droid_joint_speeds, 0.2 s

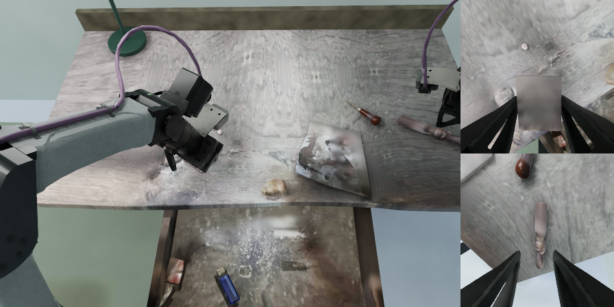R joints -8 139 128 -78 -5 -71, 473 -398 83, 3 8 -100, 90 -44 0, 47. L joints -29 111 76 -36 1 4, 374 139 63, 28 -18 -94, -55 -84 -1, 60. Camera 19 29 672, 50 7 -86, 5 -100 -5

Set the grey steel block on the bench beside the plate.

[0.00, 0.00, 0.00, 0.00, 0.00, 0.00, 0.46, -0.37, 0.27, 0.54, -0.14, -0.40, -1.08, 0.79]
